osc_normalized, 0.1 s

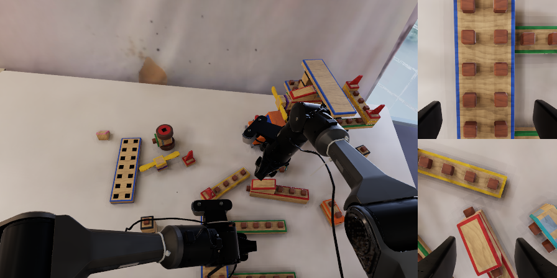R 404 -129 111, 5 24 -97, 86 -50 -7, 49. L 194 -25 73, 25 4 -97, 15 -99 0, 81. Camera 2 -36 733, 60 8 -79, 13 -99 0

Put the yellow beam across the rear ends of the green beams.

[0.011, 0.026, 0.013, 0.007, 0.014, -0.107, 0.01, -0.003, 0.001, -0.001, 0.000, 0.000, 0.000, -0.64]
